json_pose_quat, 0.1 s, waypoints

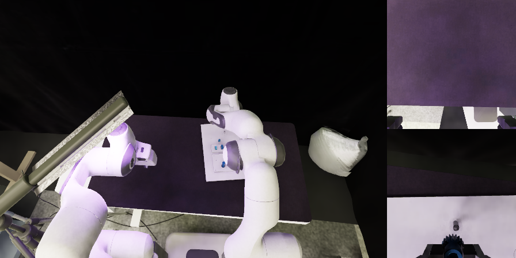R 721 -194 70, -1 -1 -100, 6 -100 1, 14. L 328 243 305, 0 1 -100, -5 -100 -1, 78. Camera -102 -42 1215, 56 3 -83, 2 -100 -3
{"right": {"position": [0.721, -0.194, 0.070], "rotation": [0.007, 0.999, 0.032, -0.004], "gripper": 0.014}, "left": {"position": [0.328, 0.243, 0.305], "rotation": [0.006, -1.000, 0.024, -0.001], "gripper": 0.078}}

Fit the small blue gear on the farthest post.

{"right": {"position": [0.731, -0.199, 0.051], "rotation": [-0.001, 0.999, 0.038, 0.000], "gripper": 0.000}}
